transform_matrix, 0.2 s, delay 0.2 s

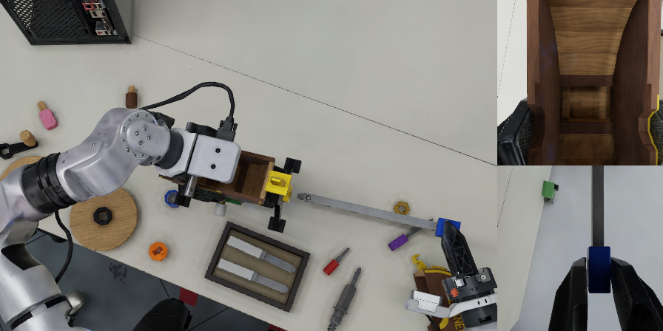R 350 -242 168, 80 60 2, -14 16 98, 14. L 304 76 199, 20 -58 -79, -98 -11 -17, 62. Camera 105 -38 942, 28 11 -95, 37 -93 0
right matrix: -0.583 -0.144 0.800 0.350 0.784 0.158 0.600 -0.242 -0.213 0.977 0.020 0.168; gripper: 0.014
left matrix: -0.013 -0.980 0.198 0.304 -0.805 -0.107 -0.584 0.076 0.594 -0.167 -0.787 0.199; gripper: 0.062

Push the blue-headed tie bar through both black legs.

right matrix: -0.572 -0.160 0.805 0.351 0.791 0.153 0.593 -0.244 -0.218 0.975 0.039 0.173; gripper: 0.000
left matrix: 0.029 -0.978 0.207 0.306 -0.806 -0.145 -0.573 0.079 0.591 -0.150 -0.793 0.190; gripper: 0.022
